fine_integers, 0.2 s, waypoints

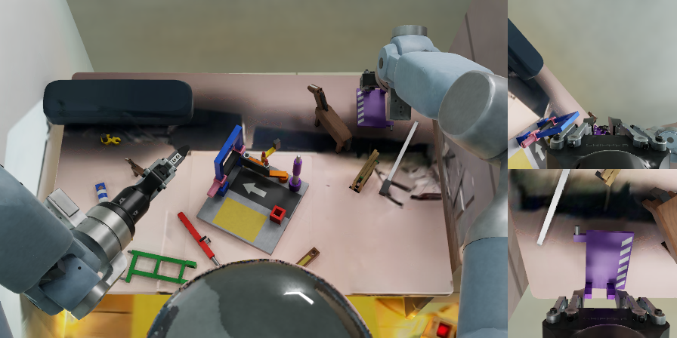R 717 -334 60, 42 -5 -90, 14 99 1, 42. L 495 70 279, 75 -55 -37, 4 -52 85, 23. Camera 5 8 1215, 43 -5 -90, -11 -99 0
71665,-33450,5996,1916,26944,-312,4184,49489,7035,27854,19829,5430,8657,2277

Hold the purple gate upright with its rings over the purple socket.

71476,-33462,10268,1878,26971,-343,0,49506,7037,27849,19830,5431,8659,2240
